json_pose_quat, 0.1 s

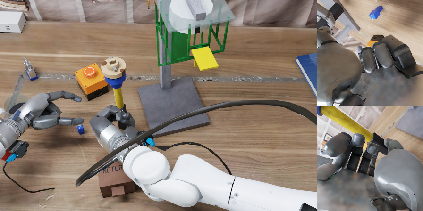R 563 145 99, 96 -17 -21, -18 -98 -4, 19, tips -45 -145 237, -46 -176 237, -11 -127 172, 11 -127 167, 23 -134 139. L 554 261 104, 11 -81 -58, 94 28 -21, 71, tips -83 125 220, -83 211 220, -32 148 128, -13 150 125, 2 166 111. Camera -5 -6 892, 60 6 -80, 7 -100 -2
{"right": {"position": [0.563, 0.145, 0.099], "rotation": [0.041, 0.774, -0.081, 0.627], "gripper": 0.019, "thumb": [-0.045, -0.145, 0.237], "index": [-0.046, -0.176, 0.237], "middle": [-0.011, -0.127, 0.172], "ring": [0.011, -0.127, 0.167], "little": [0.023, -0.134, 0.139]}, "left": {"position": [0.554, 0.261, 0.104], "rotation": [0.305, 0.492, 0.740, -0.344], "gripper": 0.071, "thumb": [-0.083, 0.125, 0.220], "index": [-0.083, 0.211, 0.220], "middle": [-0.032, 0.148, 0.128], "ring": [-0.013, 0.150, 0.125], "little": [0.002, 0.166, 0.111]}}

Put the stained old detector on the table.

{"right": {"gripper": 0.000, "index": [-0.045, -0.176, 0.237]}, "left": {"position": [0.557, 0.252, 0.124], "rotation": [0.329, 0.476, 0.705, -0.410], "gripper": 0.074}}
